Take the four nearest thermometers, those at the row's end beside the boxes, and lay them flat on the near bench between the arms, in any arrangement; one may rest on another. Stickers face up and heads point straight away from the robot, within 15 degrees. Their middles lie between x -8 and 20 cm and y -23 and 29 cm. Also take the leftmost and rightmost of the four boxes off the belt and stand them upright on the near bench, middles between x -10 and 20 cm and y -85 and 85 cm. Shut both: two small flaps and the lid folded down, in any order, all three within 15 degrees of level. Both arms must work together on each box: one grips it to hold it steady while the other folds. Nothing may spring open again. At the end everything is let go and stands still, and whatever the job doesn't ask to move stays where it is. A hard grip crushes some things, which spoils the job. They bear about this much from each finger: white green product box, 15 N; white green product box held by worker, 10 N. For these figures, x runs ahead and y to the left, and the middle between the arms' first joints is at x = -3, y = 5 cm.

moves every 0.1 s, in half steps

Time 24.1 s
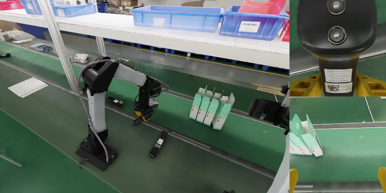C538 R608584337540555574587503451094 L497651394495600497570501428035

L529472420506462490490
L528474418506462490490
L528474418506460490490
L528476415504460491490
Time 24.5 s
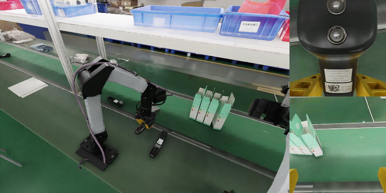C538 R608584337540555574587503451094 L500651380495600498579503439035

L528480415504466491490
L524484420503474489490
L523486430501480490490
L519484444501484490490
